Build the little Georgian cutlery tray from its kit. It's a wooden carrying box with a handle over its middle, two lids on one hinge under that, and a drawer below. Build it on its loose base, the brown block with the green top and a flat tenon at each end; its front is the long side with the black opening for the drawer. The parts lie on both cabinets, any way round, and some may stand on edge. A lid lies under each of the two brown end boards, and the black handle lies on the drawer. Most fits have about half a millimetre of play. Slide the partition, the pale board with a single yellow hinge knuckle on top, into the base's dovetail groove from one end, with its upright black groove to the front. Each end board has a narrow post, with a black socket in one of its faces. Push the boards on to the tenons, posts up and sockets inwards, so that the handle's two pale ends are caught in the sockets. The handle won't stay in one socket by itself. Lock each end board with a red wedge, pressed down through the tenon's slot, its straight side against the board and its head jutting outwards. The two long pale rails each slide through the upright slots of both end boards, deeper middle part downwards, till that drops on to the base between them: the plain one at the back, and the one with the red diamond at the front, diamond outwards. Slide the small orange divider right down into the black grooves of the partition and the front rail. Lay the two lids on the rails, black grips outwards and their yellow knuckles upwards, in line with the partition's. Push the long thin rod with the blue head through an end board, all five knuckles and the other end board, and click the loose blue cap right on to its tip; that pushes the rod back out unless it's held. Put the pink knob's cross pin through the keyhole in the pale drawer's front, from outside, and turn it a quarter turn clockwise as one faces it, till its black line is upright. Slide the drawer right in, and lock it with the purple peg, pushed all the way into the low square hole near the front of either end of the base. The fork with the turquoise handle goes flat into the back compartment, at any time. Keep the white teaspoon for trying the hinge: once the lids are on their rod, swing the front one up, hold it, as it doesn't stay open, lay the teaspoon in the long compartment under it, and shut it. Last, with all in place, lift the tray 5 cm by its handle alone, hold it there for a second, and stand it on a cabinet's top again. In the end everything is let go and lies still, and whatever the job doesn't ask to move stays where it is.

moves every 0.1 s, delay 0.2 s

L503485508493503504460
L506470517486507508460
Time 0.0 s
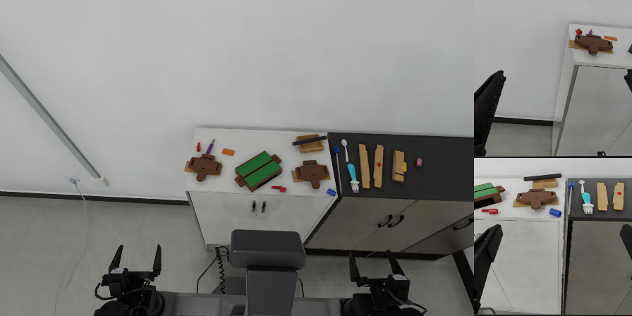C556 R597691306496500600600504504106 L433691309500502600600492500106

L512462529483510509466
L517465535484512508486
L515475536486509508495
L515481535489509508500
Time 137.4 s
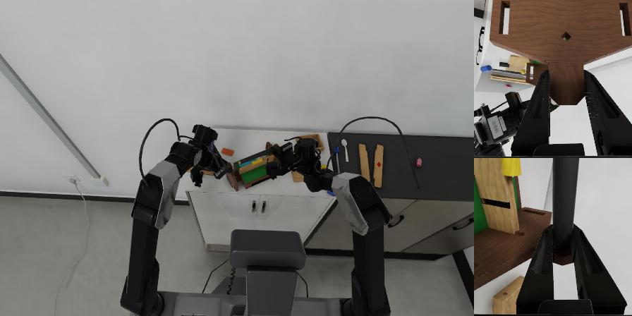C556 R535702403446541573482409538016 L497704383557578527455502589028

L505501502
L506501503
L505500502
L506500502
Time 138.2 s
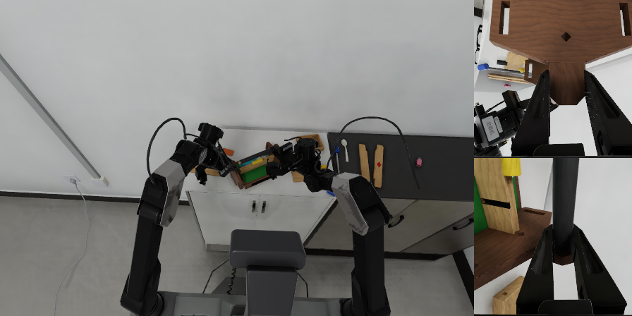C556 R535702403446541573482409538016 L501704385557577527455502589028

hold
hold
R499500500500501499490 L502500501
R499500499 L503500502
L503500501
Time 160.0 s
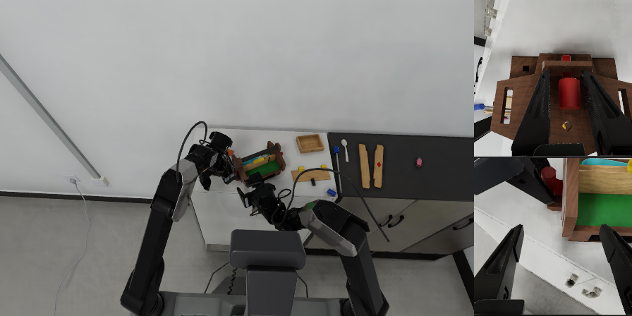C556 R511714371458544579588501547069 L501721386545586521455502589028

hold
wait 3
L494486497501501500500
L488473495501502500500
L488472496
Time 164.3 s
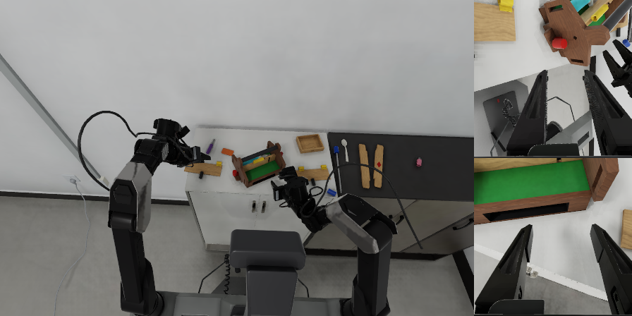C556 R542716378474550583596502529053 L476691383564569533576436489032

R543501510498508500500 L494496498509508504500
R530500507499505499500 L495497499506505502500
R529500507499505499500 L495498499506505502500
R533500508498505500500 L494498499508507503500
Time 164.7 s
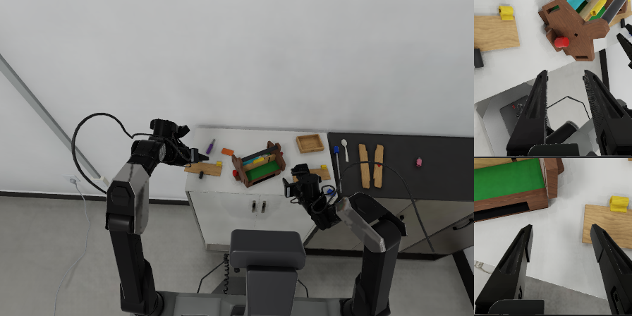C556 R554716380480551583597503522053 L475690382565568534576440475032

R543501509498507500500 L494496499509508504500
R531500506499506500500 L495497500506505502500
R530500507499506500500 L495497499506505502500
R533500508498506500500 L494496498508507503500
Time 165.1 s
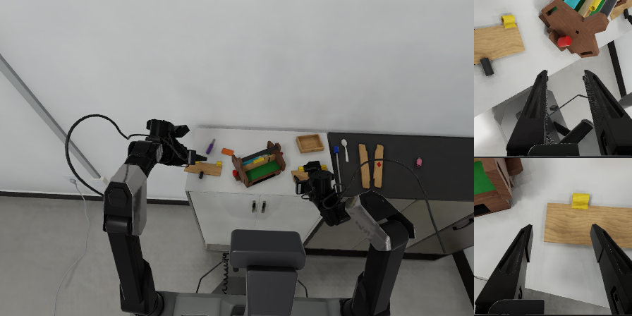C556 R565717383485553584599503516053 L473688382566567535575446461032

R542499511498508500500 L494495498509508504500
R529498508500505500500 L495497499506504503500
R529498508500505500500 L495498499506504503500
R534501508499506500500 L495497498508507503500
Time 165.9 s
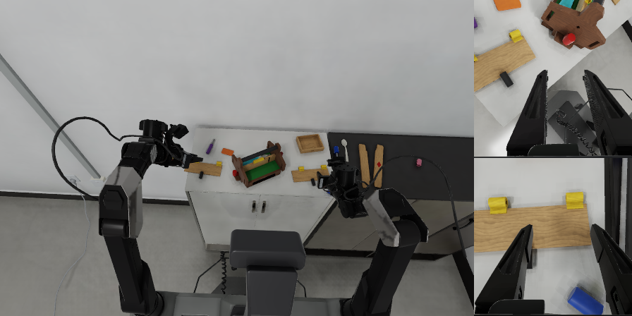C556 R588718387497557582600502502053 L470685381567564537569463438032

R543501510498508500500 L494496498510508504500
R529501507499505500500 L495497499506504503500
R529501507499505500500 L495497498506504503500
R533502507498505500500 L495497498508506504500
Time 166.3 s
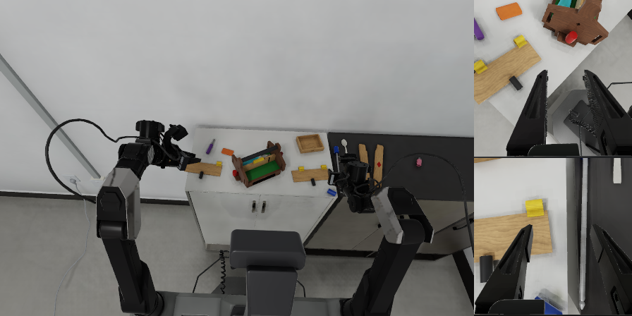C556 R600718390502558581600502495053 L469684380568562538565472429032

R542502509498507500500 L494497498509507504500
R530502506499506500500 L496498499506505502500
R530502507499506500500 L495498499506505503500
R534502508498506499500 L495497498509506504500
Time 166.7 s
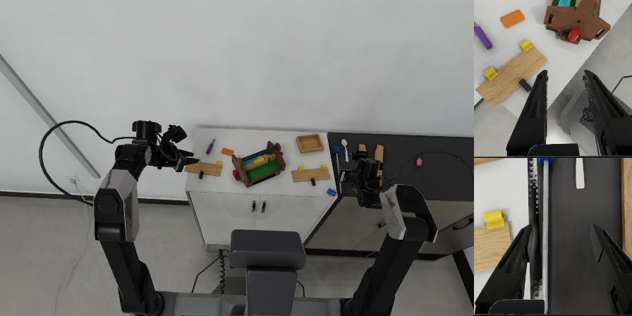C556 R611718392507560580599502489053 L468683380569561539559483421032

R542501509498507499500 L494496497510507504500
R529502506499505500500 L496497498506504503500
R529502506499505500500 L495498499506504503500
R533503507498505500500 L495497498509506504500
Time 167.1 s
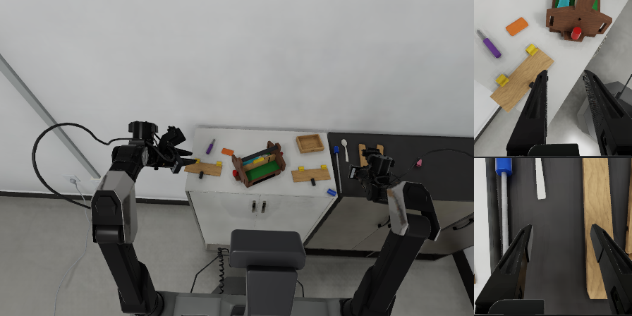C556 R622719395514561578598501482053 L466681379570559540553495415032

R541502508498507500500 L494496497510506504500
R530502505499505500500 L496497498506504503500
R526503504499504500500 L496498499505503502500
R524503505498504500500 L496498499506504503500
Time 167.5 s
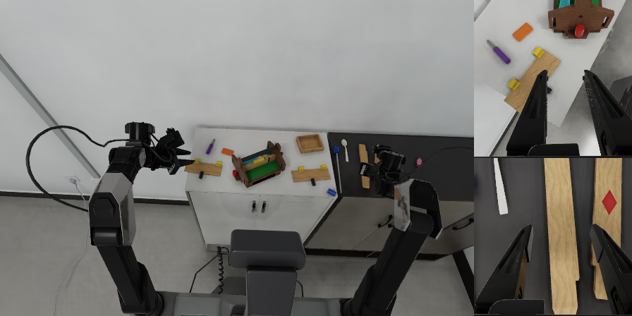C556 R633719397519563576597501475053 L465680378570558541546507411032

R525502505499505500500 L496499499506504503500
R521502504499504500500 L497498499504503502500
R517502502 L497499499503502502500
R515501502499502500500 L497499499503502502500
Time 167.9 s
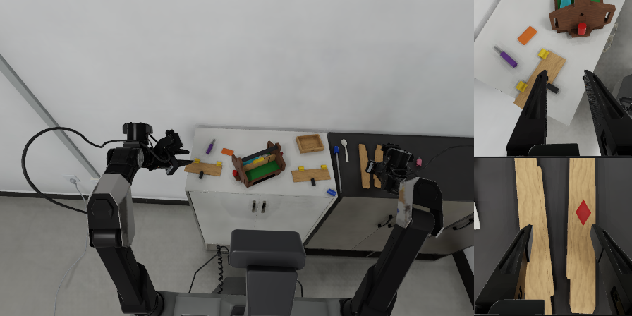C556 R641720399522564574596500471053 L464679378571557542541515410032

R513501501 L498499499503502501500
R511501501500502500500 L498499499
R508501501 L498500499
R506500500 L496499498506504503500
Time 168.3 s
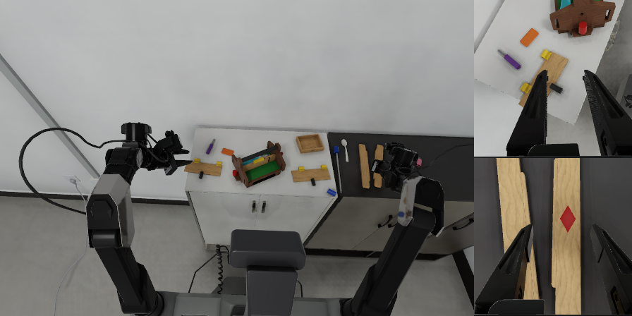C556 R645720400524564573595500469053 L464679378571556542538519410032

R504500500 L495497497511507506500
R504500499 L494496497510506505500
R503500499 L497497499505503502500
R503500499 L498500500
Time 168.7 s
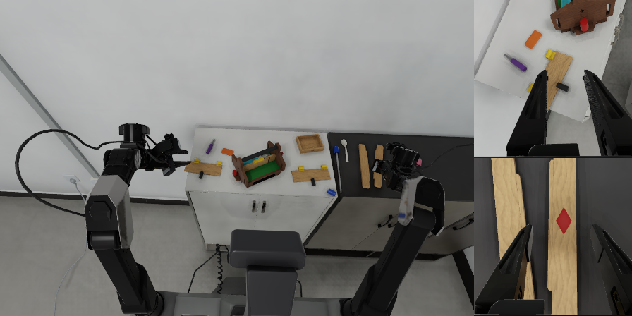C556 R646720400524564573595500469053 L463678377571556543531529410032

R502500499
hold
hold
hold
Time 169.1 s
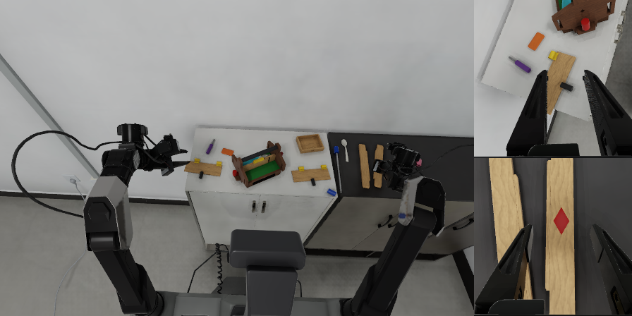C556 R647720400525564572595500468053 L462677377572555543529532410032

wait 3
R501507505
R502513509
R501517510
R500515508
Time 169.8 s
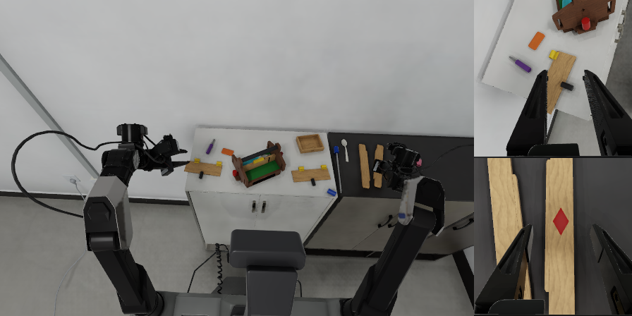C556 R647721400525564572595500468053 L462677377572555543529532410032

R500510506
R500507506
R500506506
R500507506
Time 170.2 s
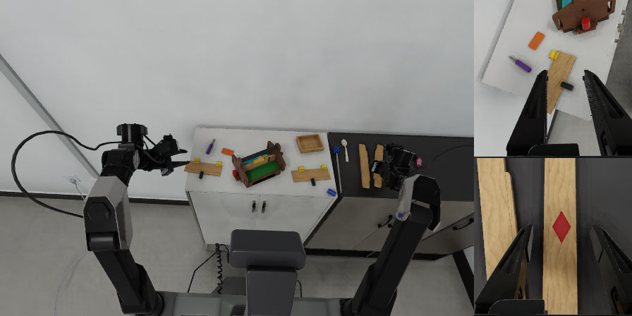C556 R648726403524565572595500468053 L462677377572555543529532410032

R499508505
R499507505
R499505504
R499503503501500500460
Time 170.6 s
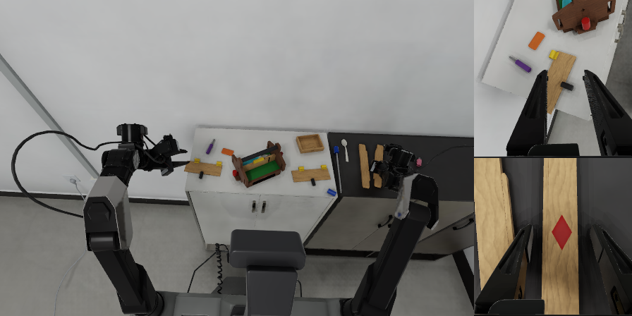C556 R649728404524565572595500468053 L462677377572555543529532410032

R499501502501500500460
R499500501500500500460
R498500501500500500470
R498500501500500500470
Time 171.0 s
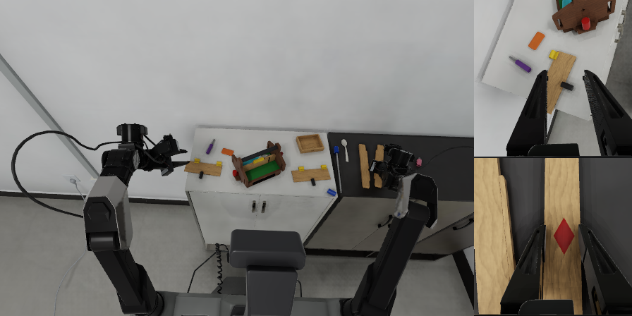C556 R649729405525564573595500468030 L462677377572555543529532410032

R498500501500500500470
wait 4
R498486500500499499490
R496472499501499498490
R484468497504495494490
R472467498509491489490
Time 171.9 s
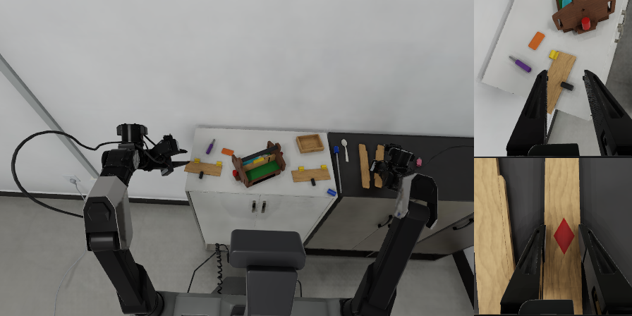C556 R649728404525565571594500467030 L462677377571555543529532410032

R471478497507492491490
R469483496507491492490
R468481496508490489490
R473485496506492492490
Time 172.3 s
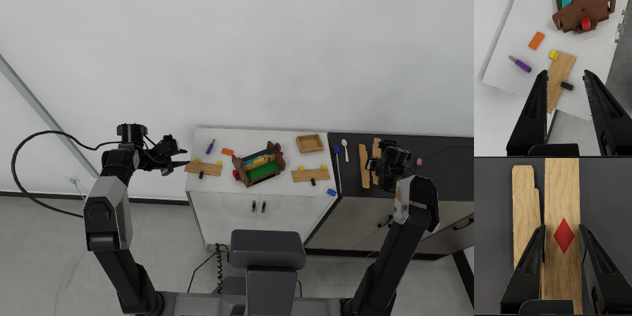C556 R641718404526556579596491475030 L462677377571555543529532410032

R471483496507492492490
R469481495508491489490
R472485496506492492490
R470484496506491492490
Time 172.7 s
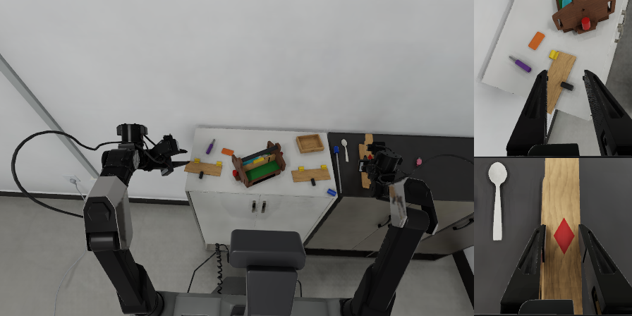C556 R631713403524546586597479485030 L462677377571555543529532410032

R468482496508490489490
R472486496506492492490
R471486496506492492490
R469483495508491490490
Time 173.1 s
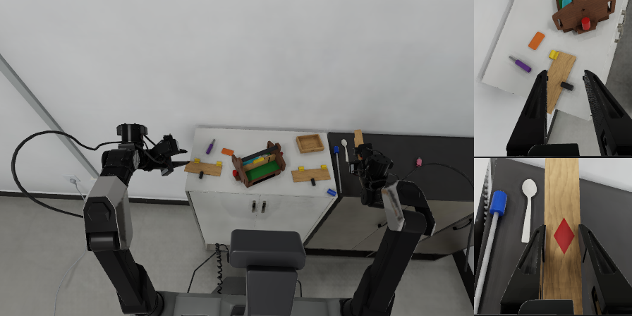C556 R620708402519536592594467494030 L462677377571555543529532410032

R472485496507492492490
R471486495506492492490
R468484495507490490490
R472487496506492492490
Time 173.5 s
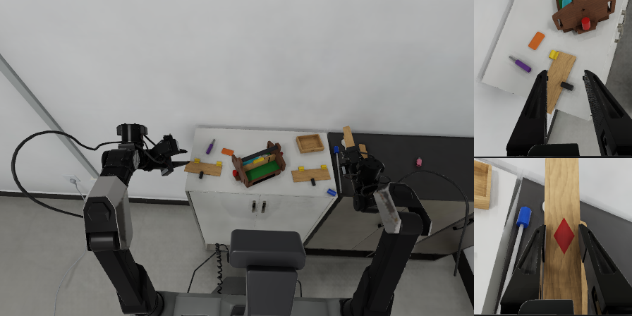C556 R610703401513526596590456500030 L462677377571555543529532410032

R471486496507491492490
R468485495507490490490
R472488495506491492490
R470489495506491492490
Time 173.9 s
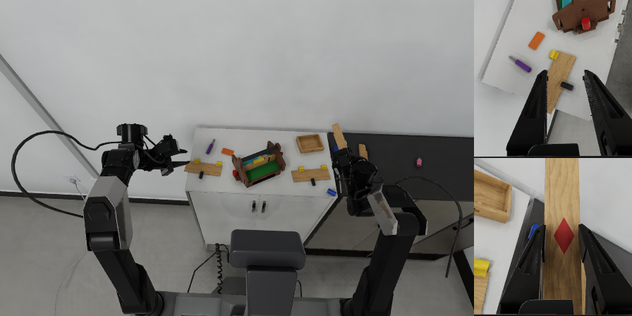C556 R600698400505517598582444505030 L462677377571555543529532410032

R467488495507490489490
R472491496506491492490
R471492495506491493490
R467490494507490490490
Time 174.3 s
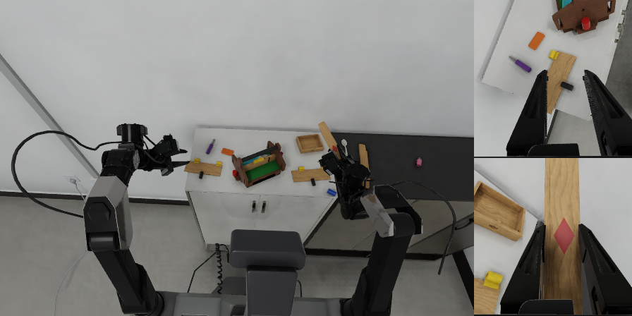C556 R589693399495508600573433509030 L462677377571555543529532410032

R472493495505491492490
R472492496506491492490
R468490496508490489490
R472492496506492493490
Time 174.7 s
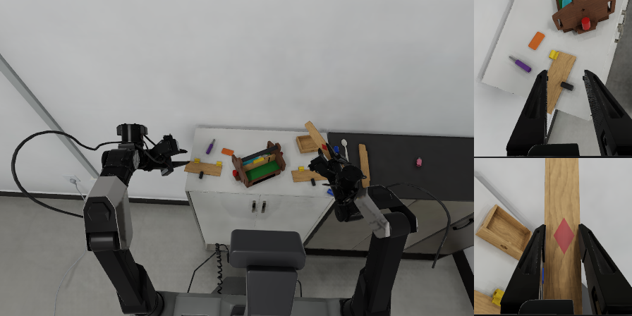C556 R579690398485502599563423511030 L462677377571555543529532410032

R471493495506492493490
R466491495508490489490
R472492496506491492490
R472493496506491492490
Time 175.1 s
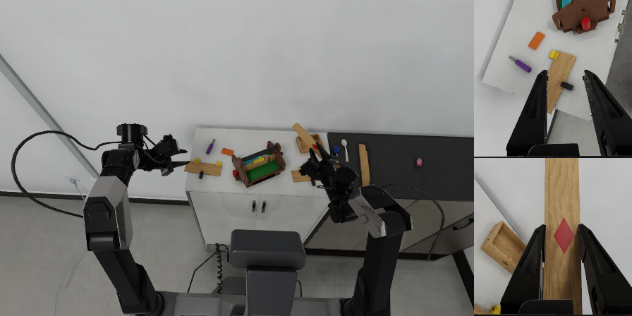C556 R569688397475497597551415510030 L462677377571555543529532410032

R467492495508490489490
R473493495506492493490
R472494495506492493490
R467494495508490489490
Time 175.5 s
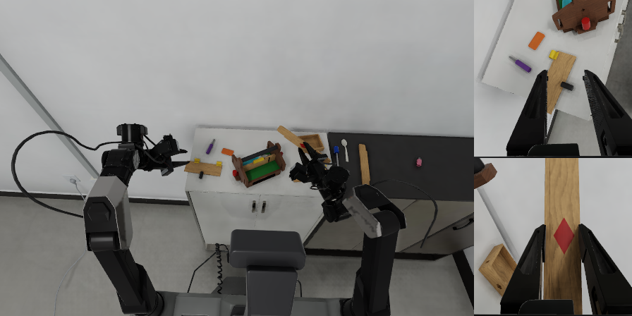C556 R558685395463493593538408509030 L462677377571555543529532410032

R472496496505492492490
R472496496505492492490
R467495495508489489490
R474495495506491493490
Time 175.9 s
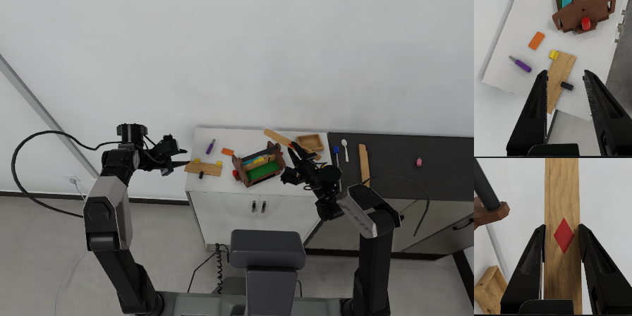C556 R549684394454491588527404505030 L462677377571555543529532410032

R473497495505492493490
R467497495507490489490
R473496495506492492490
R473496495506492492490
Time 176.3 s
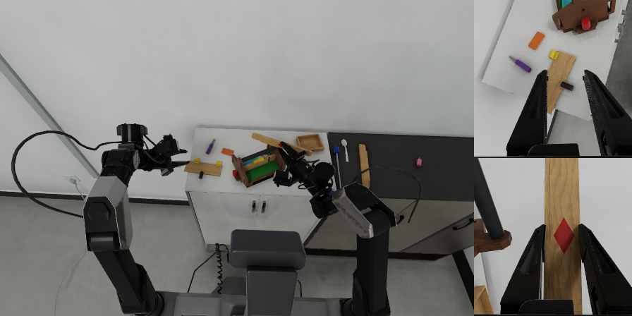C556 R537683393442492581512401498030 L462677377571555543529532410032

R467497494508490489490
R473496495505492493490
R472497495505492493490
R467497494508489489490
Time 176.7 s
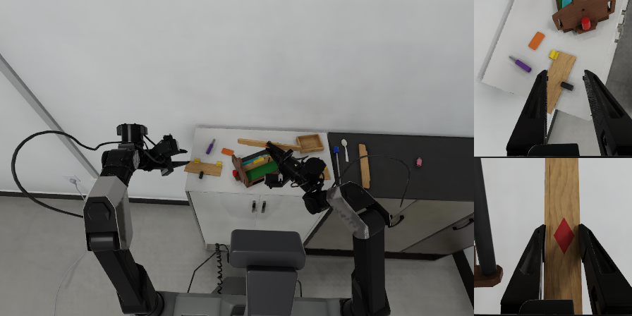C556 R527682392432494573499400490030 L462677377571555543529532410032

R474497494506491493490
R474496495505492493490
R468497495507490489490
R474496494506492493490
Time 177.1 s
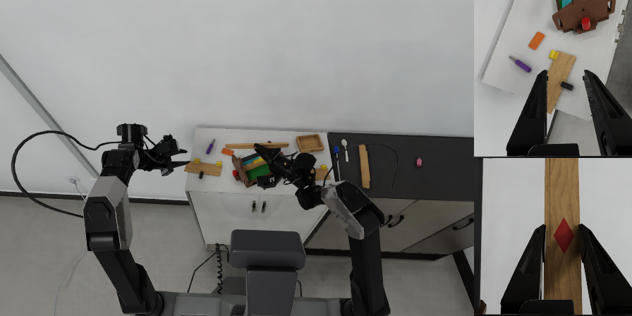C556 R517681391424497565488402482030 L462677377571555543529532410032

R477496494505493495490 L510508506
R478498496505493493490 L518515512
R476497495505493493490 L522518512
R481497496504494495490 L518517509
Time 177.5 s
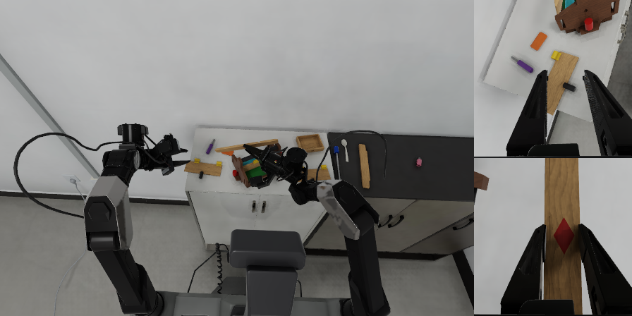C556 R508681389418502557479406474030 L464678378571554544530533411032

R483497496503494495490 L510509504
R485498497503495495490 L504503501
R486497496503496497490
R488498496503496497490
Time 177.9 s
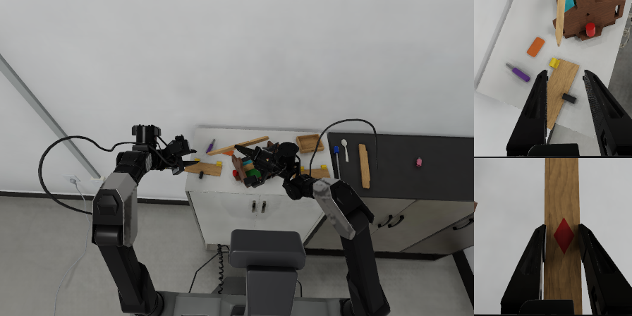C556 R501681389415506552474409468030 L469683381572555543529533410032

R489499497503496497490
R490498497502497498490
R490498497502497498490
R490498497502496497490
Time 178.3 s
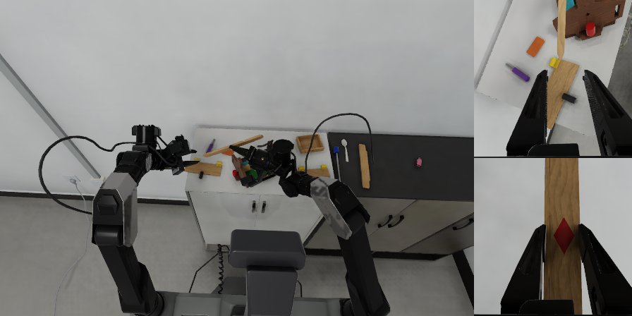C556 R497680388413509548471412463030 L469683381572555543529532410032

R493498497502497498490
R497498498
R498498498
R499499499
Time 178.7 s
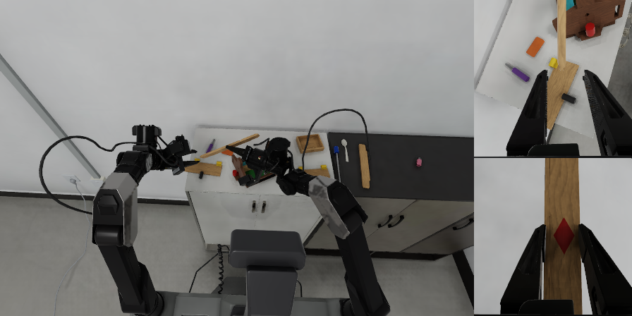C556 R494680388412511546469413461031 L469684381572555543529532410032

R499498499
R499499498
R499498498
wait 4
L502503502
L503506503
L507509504
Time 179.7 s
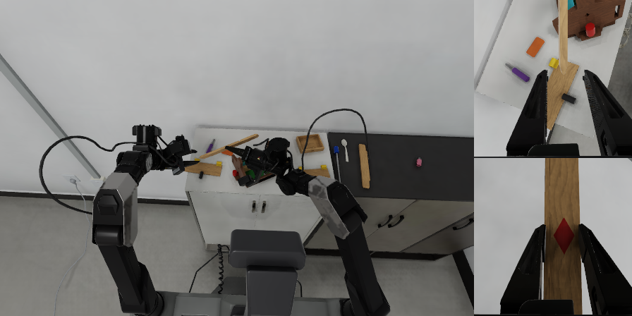C556 R494680387412511545469413460031 L469683381572555543530533410032

L508512504
L508510504
L505507502
L504506501
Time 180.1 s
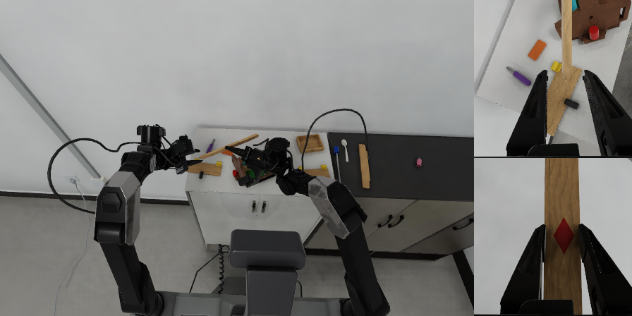C556 R494680387412511545469413460031 L472685383572554544530533411032

L504506502
L505507502
L506508503
L505507502
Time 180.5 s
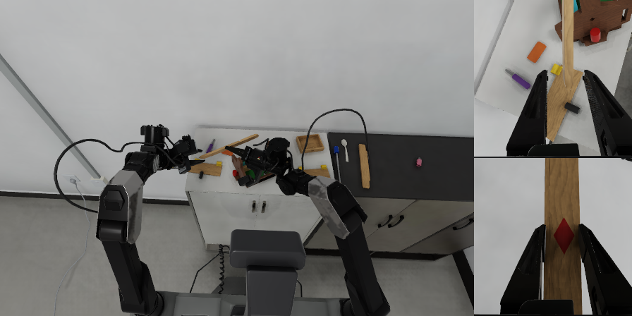C556 R494680387412511545469413460031 L473687384572554544530533411032

L503505500498500500468
L501504499498500500468
L500502499499500500481
L499502500500500500494
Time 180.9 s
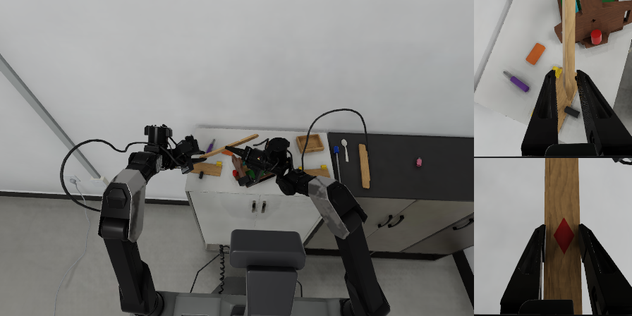C556 R494680387412511545469414460031 L475688385572555543530533410013

L499502500500500500494
L499502500500500500494
hold
hold
hold
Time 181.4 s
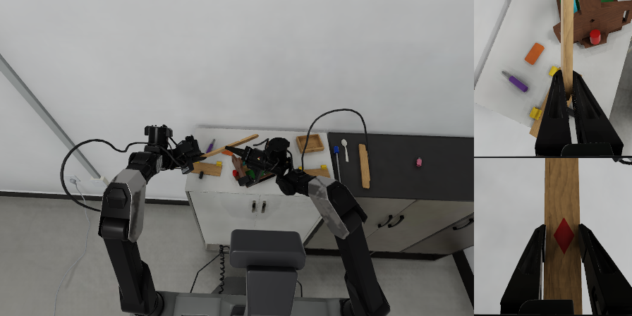C556 R494680387412511545469414460030 L475688385572555543530532410006

hold
R500500500500500500514
R500500500500500500512
R500500500500500500510
hold
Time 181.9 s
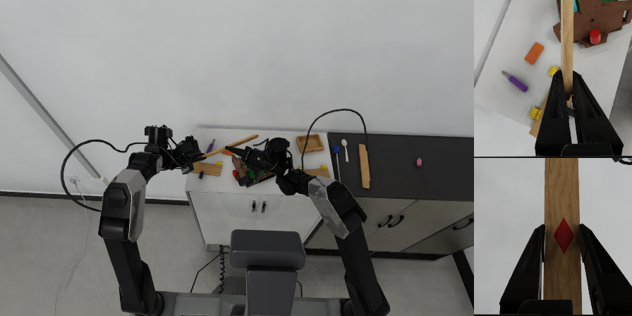C556 R494680387412511545469414460031 L475689385572555543530532410006

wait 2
R504500499
R507500498
R509499498
R509499498
R509498498
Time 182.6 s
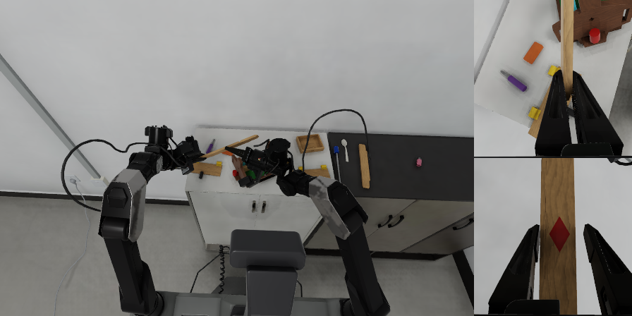C556 R494680386411511545469414460041 L475689385572555543530532410006

R511498499
R509498502
R506499503
R504500503
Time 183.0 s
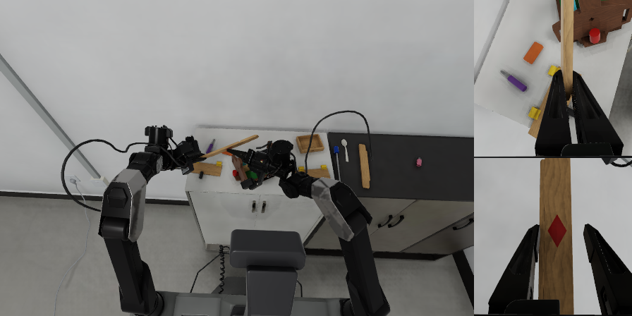C556 R496680384411511544470414460041 L475689385572555543530532410006

R504500502
R504500502
R503500503
R503499503
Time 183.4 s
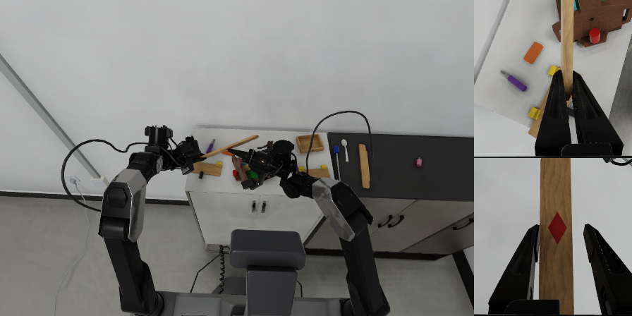C556 R497680384411511544470414460041 L475689385572555543530532410007

R502500501
hold
hold
hold
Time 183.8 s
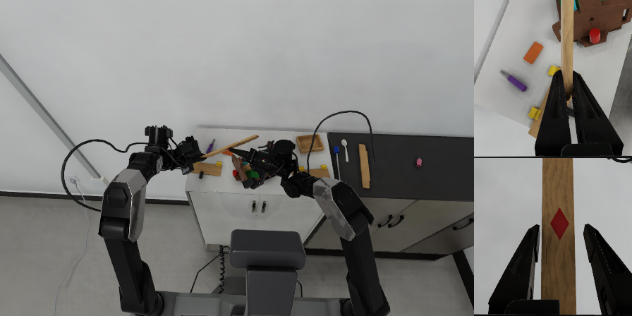C556 R497680385411511545470414460041 L475689385572555543530532410007

R511499496498501501500
R522499491497502502500
R525501494492506505500
R521502499488510508500
R516505502487511508490
R513507502487511508490
